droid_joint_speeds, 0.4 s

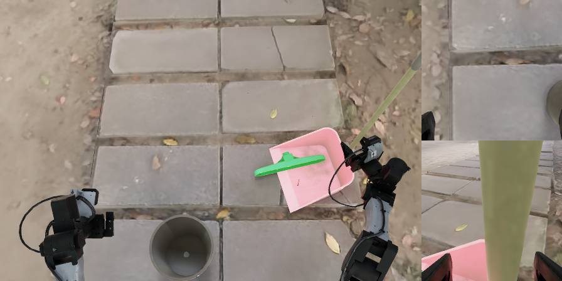R joints -28 121 86 22 -51 -11, 562 -456 237, 90 41 -14, 41 -91 1, 64. L joints 13 79 105 -87 7 12, 278 355 321, 48 -1 -88, -1 -100 1, 98. Camera 1 -3 1420, 43 2 -90, 1 -100 -2

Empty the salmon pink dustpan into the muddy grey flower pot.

[0.00, 0.00, 0.00, 0.00, 0.00, 0.00, 0.35, 0.00, 0.00, 0.00, 0.00, 0.00, 0.00, 0.00]
